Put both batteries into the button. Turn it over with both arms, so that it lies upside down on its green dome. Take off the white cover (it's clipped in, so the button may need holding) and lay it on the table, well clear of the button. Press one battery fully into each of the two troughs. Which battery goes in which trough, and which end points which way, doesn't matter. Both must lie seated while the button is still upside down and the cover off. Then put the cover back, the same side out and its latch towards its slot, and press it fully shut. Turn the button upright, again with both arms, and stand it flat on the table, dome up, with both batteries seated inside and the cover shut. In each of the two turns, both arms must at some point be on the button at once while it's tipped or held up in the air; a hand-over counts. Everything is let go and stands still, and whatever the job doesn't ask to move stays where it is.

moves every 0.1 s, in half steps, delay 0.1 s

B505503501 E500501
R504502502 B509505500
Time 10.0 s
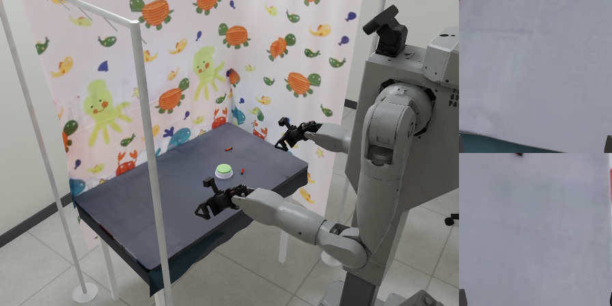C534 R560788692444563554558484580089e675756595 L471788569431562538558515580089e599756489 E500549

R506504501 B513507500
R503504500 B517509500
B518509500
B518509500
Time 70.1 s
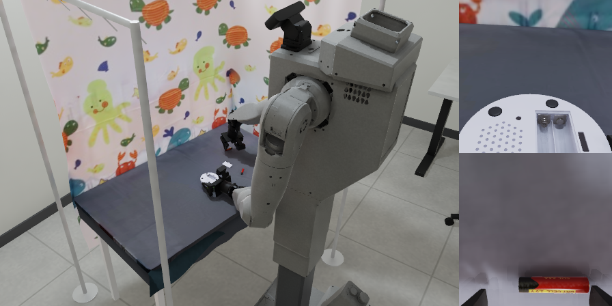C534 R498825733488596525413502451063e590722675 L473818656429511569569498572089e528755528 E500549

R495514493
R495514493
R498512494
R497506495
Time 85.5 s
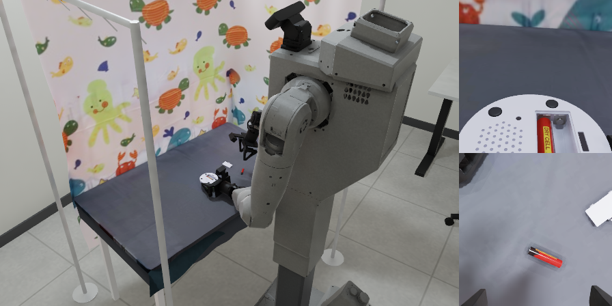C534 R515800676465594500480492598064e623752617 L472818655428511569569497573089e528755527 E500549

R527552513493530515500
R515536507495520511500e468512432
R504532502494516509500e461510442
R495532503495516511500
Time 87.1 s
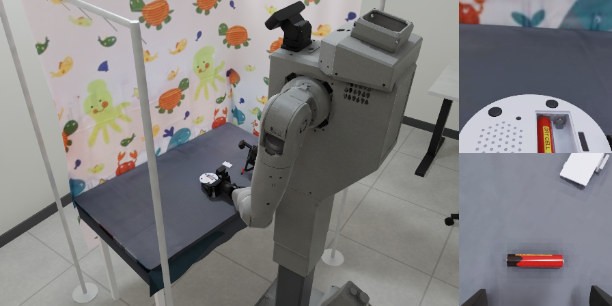C534 R518819681448585510521501598064e609756588 L472818655428511569569497573089e528755527 E500549

R503498508
R503498508
R500498507
R499498506
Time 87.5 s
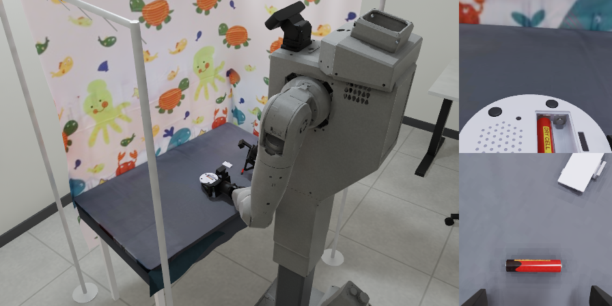C534 R518818681448585511521500598064e609756588 L472818655428511569569497573089e528755527 E500549

hold
hold
hold
hold
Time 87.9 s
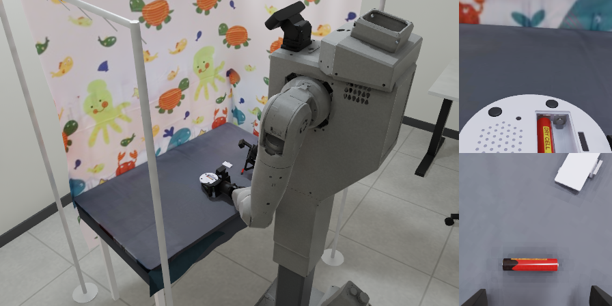C534 R518818682448585511521500598064e609756589 L472818655428511569569497573089e528755527 E500549

hold
R492516499
R486526498
R485528496
R482520496e498502514
R482516496e502502513
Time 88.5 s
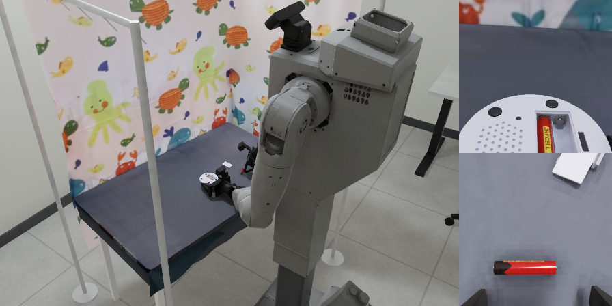C534 R517823682449585512522500598064e608756590 L472818655428511569569497573089e528755527 E500549

R492510496
R497508507
R495510506
R491512504
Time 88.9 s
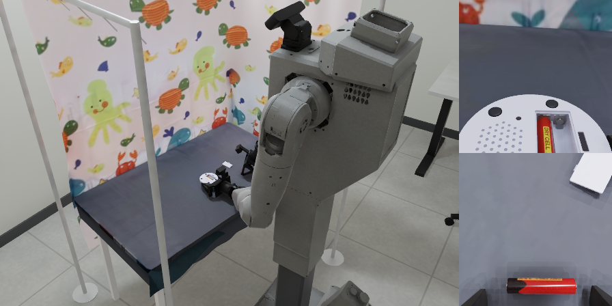C534 R515825681448585511521501598064e608756591 L472818655428511569569497573089e528755527 E500549

R492506503e505500514
R491504501e508500514
R497504502
R500504503
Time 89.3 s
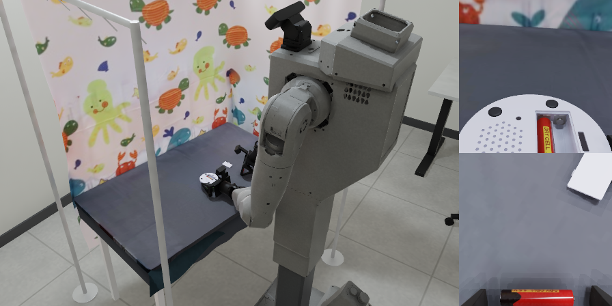C534 R514827682448584511521500598064e608756593 L472818655428511569569497573089e528755527 E500549

R500504500
R500504500500500500495
R500504500500500500495
R500502500500500500490
